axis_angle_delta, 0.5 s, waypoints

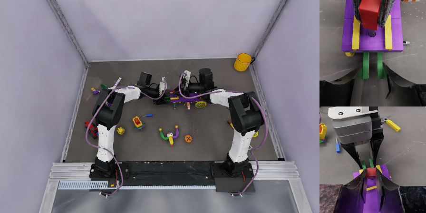R 403 -38 117, 21 94 -25, 98 -22 0, 15. L 402 9 32, 5 -87 -48, -100 -5 0, 31. Camera -162 12 954, 49 4 -87, 0 -100 -4

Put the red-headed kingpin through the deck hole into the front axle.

right position: 0.0 0.1 -0.4; rotation: 0.25 0.75 0.62 0.4; gripper: 0.0
left position: 0.0 0.0 0.0; rotation: 0.38 0.85 0.37 0.1; gripper: 0.0
